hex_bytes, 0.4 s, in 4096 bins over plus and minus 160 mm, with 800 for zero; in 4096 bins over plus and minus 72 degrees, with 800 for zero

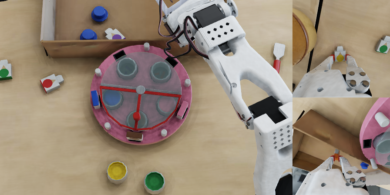R 45 649 420, -18 84 52, -82 16 -55, 7. L -282 683 313, -4 100 4, 93 2 36, 21. Camera 700, 1 91 42, 100 -1 0

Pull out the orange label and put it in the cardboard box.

8007C97EB80B7F880ED3E7FF7BF7F48007FE7FEB8D
